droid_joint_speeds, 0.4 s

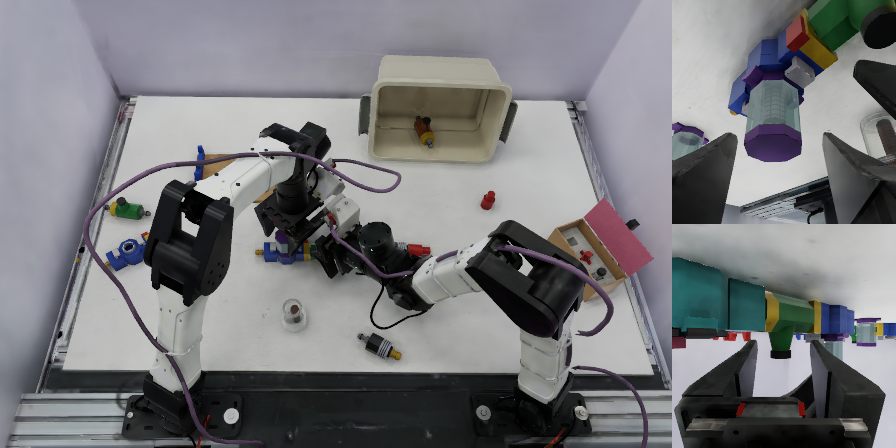R joints 49 111 45 44 3 1, 322 58 56, 64 68 -36, -73 69 0, 51. L joints -28 119 97 -70 0 14, 319 142 79, -2 1 -100, -69 -73 1, 61. Camera -184 49 954, 52 -1 -85, -1 -100 1

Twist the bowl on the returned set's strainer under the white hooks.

[0.00, 0.02, -0.01, 0.03, 0.00, 0.00, 0.45, 0.00, 0.00, -0.02, 0.03, 0.00, 0.00, 0.35]
